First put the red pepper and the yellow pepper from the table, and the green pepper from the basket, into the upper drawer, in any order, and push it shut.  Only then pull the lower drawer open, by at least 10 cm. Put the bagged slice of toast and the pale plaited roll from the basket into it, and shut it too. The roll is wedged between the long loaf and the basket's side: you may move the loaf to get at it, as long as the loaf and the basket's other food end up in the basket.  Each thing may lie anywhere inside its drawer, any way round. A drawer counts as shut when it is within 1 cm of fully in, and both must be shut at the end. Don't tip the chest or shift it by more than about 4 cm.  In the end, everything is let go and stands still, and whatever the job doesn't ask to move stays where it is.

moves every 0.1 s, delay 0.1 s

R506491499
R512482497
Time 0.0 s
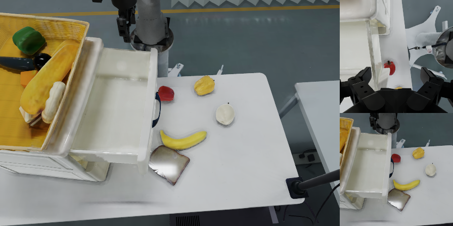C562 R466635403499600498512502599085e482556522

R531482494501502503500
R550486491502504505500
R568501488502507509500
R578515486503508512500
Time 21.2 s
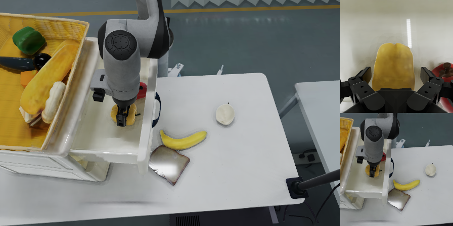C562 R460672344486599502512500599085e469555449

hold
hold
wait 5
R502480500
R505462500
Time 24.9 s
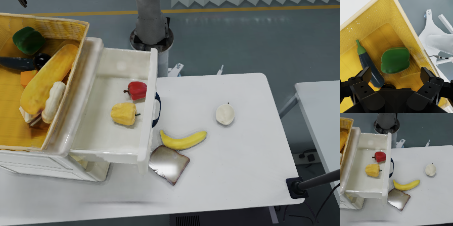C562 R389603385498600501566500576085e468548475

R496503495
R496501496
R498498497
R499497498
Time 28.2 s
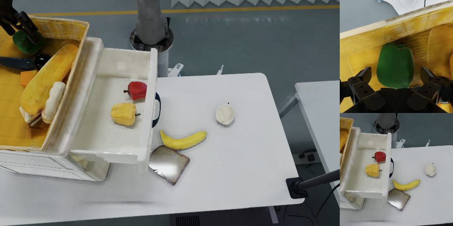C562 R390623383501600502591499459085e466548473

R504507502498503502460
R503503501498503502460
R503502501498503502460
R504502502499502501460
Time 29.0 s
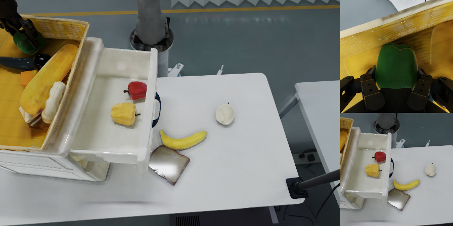C562 R390626383500600500590500456060e467548474

R502485502
R501466501
R502446499
R502428496
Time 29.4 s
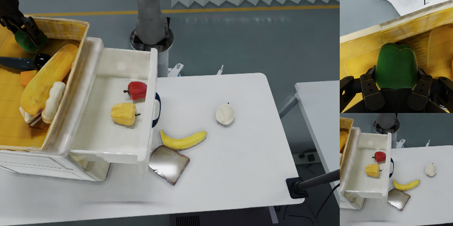C562 R391625384500600500590500456060e468548475

R512432487500498500490
R521444479500496500490
R540463466500488501490
R555475456500479501490
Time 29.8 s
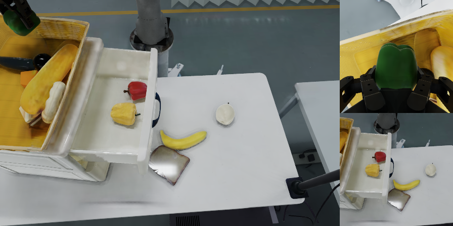C562 R396606382499600499591500459060e471548477

R565482450501470502490
R569484449501463503490
R564486452501458503490
R558488453501456504490
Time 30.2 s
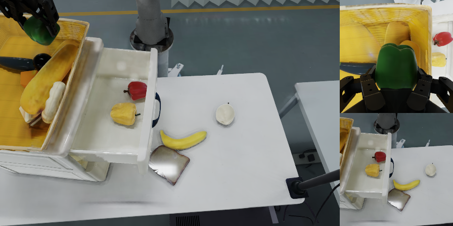C562 R418603367498600498599502486060e473548476

R550493453501455505490
R545499450501455506490
R539509447501455507490
R535516445502455508490
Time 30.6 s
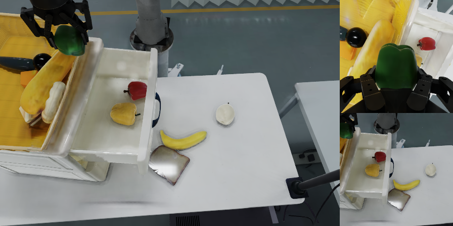C562 R439603355496600495595505529060e475548473

R530527445502455509490
R527534445502455509490
R522544446503455509490
R519551447503455509490
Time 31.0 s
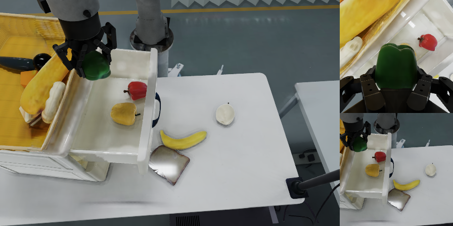C562 R452612342493600493573510567060e474549466

R514562450503456510490
R510570453503456510490
R504578459503460509490
R499581464503464509490
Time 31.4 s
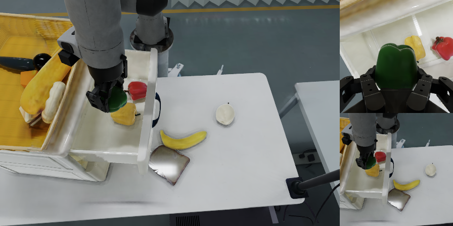C562 R460632330490599491538512592060e472553455

R492580470503475507490
R488577474502485506490
R486562478501491504490
R485549480500494504490
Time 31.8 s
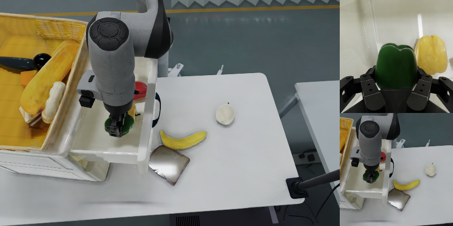C562 R461657324488599491517511598060e469558444

R485536483500495504490
R485528484500495505490
R487517486500496505490
R490508487499496505490
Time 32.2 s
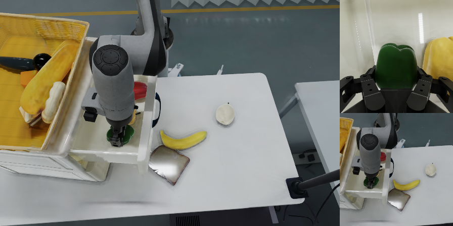C562 R459670322489599492515510598060e467562438

R491503488499496504525
R491500488499496504525
R491500489500497504525
R491500490500497504518
